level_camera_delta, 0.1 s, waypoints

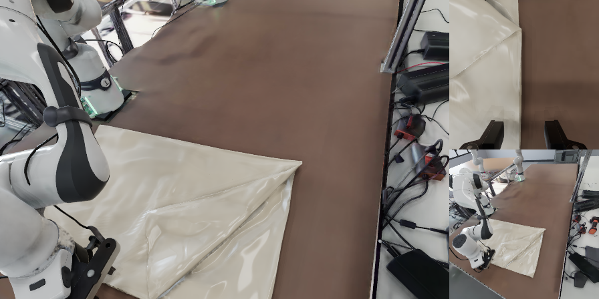R -345 605 157, 0 100 1, -32 1 -95, 44. Camera 642, -9 75 65, 99 11 0

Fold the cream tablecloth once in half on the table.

R499511497499500500501
